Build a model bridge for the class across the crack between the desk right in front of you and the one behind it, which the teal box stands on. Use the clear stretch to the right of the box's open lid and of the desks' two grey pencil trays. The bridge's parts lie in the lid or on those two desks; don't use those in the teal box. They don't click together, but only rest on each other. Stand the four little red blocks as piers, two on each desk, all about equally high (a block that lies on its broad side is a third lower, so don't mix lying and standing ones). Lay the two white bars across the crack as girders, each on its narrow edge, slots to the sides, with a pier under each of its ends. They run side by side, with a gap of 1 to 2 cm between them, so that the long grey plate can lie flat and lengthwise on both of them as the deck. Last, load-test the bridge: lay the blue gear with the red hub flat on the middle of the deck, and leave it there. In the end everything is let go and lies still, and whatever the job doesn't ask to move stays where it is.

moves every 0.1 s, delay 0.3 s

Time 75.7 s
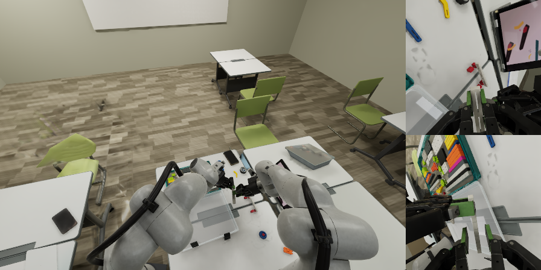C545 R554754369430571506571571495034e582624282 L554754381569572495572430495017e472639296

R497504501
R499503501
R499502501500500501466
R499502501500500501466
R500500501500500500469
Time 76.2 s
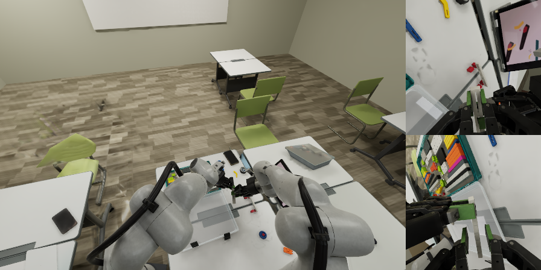C545 R552755369430571506571571495034e581624283 L554754381569572495572431495017e472638296

R500500501500500500478
R500500500500500500487
R500500500500500500492
R500500500500500500492
R500500500500500500492 L500500501500500500523
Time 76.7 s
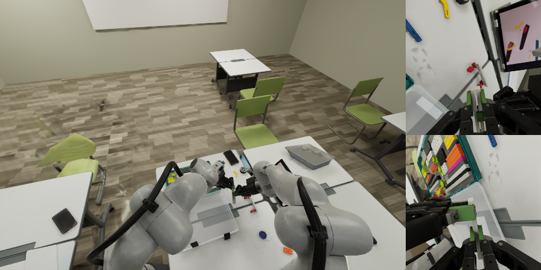C545 R552755369429570506570571495008e581624284 L554754381569572495572431495017e472638296

L499500501500500500523
L498498501500500500523
L497497500500500500514
L490489500500500499505
L483483500
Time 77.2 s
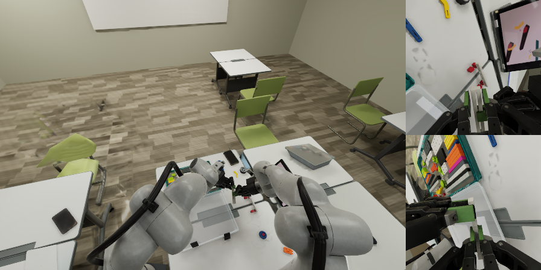C545 R552755369429570506570571495008e581624284 L554754381569572495572431495034e471638296

L470470500
L463462500
L475475499
L493493498
L505508499
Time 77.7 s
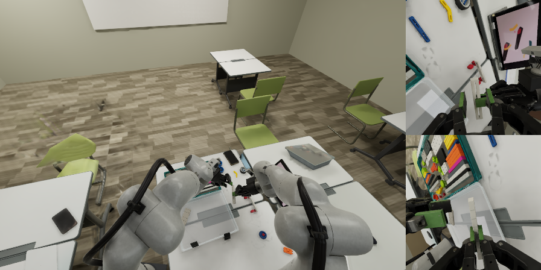C545 R552755369429570506570571495008e581624284 L543743382570571496571430495039e464633294

L504503502
L500498502
hold
hold
hold
